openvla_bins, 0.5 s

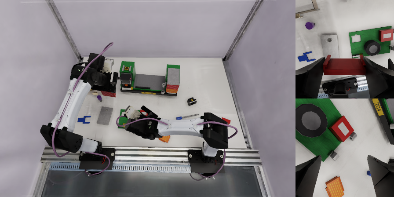R -11 116 912, -18 -31 93, 61 -78 -15, 89. L -207 -50 849, 15 3 99, 98 15 -15, 72. Camera 956, -1 -50 -87

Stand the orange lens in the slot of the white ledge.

128 128 128 128 128 127 255 128 128 128 128 128 128 89
